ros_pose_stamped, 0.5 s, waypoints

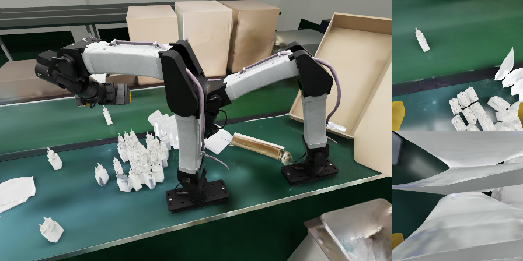R 182 168 79, 26 17 -95, 56 -83 0, 93. L 265 442 263, 72 -14 -68, -18 -98 1, 94. Camera -361 305 613, 74 -19 -65, -24 -97 0
right_pose: {position: {x: 0.1823, y: 0.1680, z: 0.0794}, orientation: {x: -0.944, y: -0.289, z: -0.151, w: 0.045}}
right_gripper: {position: 0.0931}
left_pose: {position: {x: 0.2652, y: 0.4419, z: 0.2627}, orientation: {x: 0.912, y: -0.078, z: 0.399, w: 0.042}}
left_gripper: {position: 0.0940}

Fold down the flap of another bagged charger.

right_pose: {position: {x: 0.1793, y: 0.1602, z: 0.0669}, orientation: {x: -0.946, y: -0.291, z: -0.141, w: 0.037}}
right_gripper: {position: 0.0937}
left_pose: {position: {x: 0.2654, y: 0.4418, z: 0.2628}, orientation: {x: 0.912, y: -0.079, z: 0.400, w: 0.043}}
